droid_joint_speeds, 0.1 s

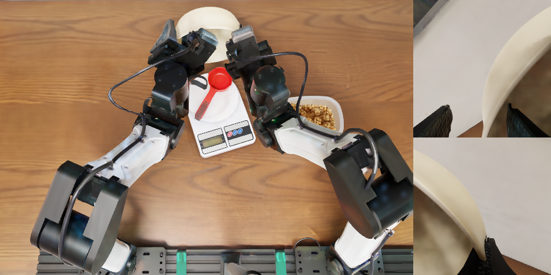R joints 30 109 55 55 18 -20, 489 -24 230, 98 22 1, 20 -91 36, 4. L joints -24 96 50 45 -23 41, 476 113 253, 100 -2 -3, -4 -75 -66, 39. Camera 30 51 883, 31 0 -95, -1 -100 -1

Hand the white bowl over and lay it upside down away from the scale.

[0.00, 0.00, 0.01, 0.00, -0.03, 0.02, 1.00, -0.01, 0.01, 0.01, -0.01, 0.04, -0.03, 1.00]
